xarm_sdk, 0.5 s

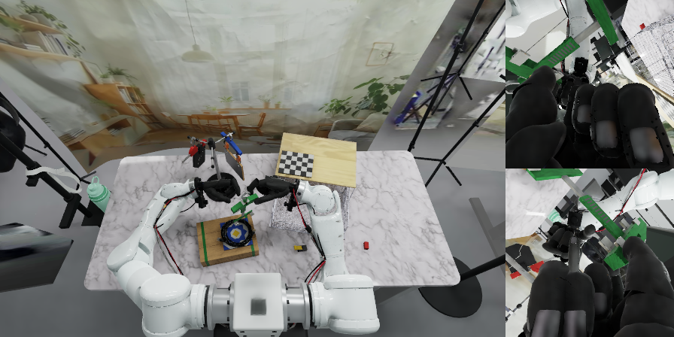R 367 11 387, -58 81 5, -82 -58 -4, 15, tips 7 -128 191, 20 -144 183, 11 -119 114, 15 -111 103, 21 -115 96. L 395 85 334, -76 -64 9, 64 -77 -3, 30, tips -30 137 200, -21 164 200, -11 118 119, -7 115 105, 2 117 92. Camera -119 -7 1290, 56 2 -83, -1 -100 -3
right.set_servo_cartesian([367.2, 10.8, 386.9, -38.4, 86.2, 87.0])
right.set_gripper_position(139)
right.move_thumb(6.7, -128.5, 190.9)
right.move_index(19.6, -144.3, 183.3)
right.move_middle(10.5, -119.2, 113.6)
right.move_ring(14.7, -111.1, 102.9)
right.move_little(20.8, -114.8, 96.2)
left.set_servo_cartesian([394.8, 84.7, 334.2, -18.1, 84.5, -158.3])
left.set_gripper_position(277)
left.move_thumb(-29.6, 137.0, 200.2)
left.move_index(-21.3, 164.3, 200.4)
left.move_middle(-11.2, 118.2, 119.0)
left.move_ring(-7.2, 114.5, 105.2)
left.move_little(1.9, 117.2, 92.0)

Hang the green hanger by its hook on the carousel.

right.set_servo_cartesian([399.1, 21.5, 351.5, 129.5, 81.6, 247.1])
right.set_gripper_position(0)
right.move_thumb(6.6, -128.4, 191.0)
right.move_index(19.6, -144.4, 183.4)
left.set_servo_cartesian([414.4, 128.5, 328.6, 108.1, 86.7, -17.1])
left.set_gripper_position(303)
left.move_thumb(-28.9, 137.5, 200.0)
left.move_index(-20.8, 163.4, 200.1)
